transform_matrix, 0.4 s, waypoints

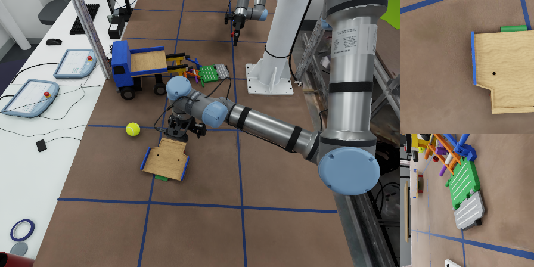R 203 -219 104, 16 83 -53, -9 -53 -85, 87. L 446 563 199, -6 -14 -99, 96 -28 -1, 87. Camera 379 1118 998, 2 -57 -82, -100 -3 0
right matrix: 0.983 -0.086 0.159 0.203 -0.181 -0.526 0.831 -0.219 0.013 -0.846 -0.533 0.104; gripper: 0.087
left matrix: 0.274 0.960 -0.056 0.446 0.949 -0.280 -0.144 0.563 -0.154 -0.013 -0.988 0.199; gripper: 0.087

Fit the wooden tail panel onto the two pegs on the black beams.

right matrix: 0.983 -0.086 0.160 0.203 -0.181 -0.526 0.831 -0.219 0.012 -0.846 -0.533 0.104
left matrix: 0.229 0.973 -0.036 0.458 0.962 -0.232 -0.145 0.604 -0.149 -0.002 -0.989 0.206; gripper: 0.088
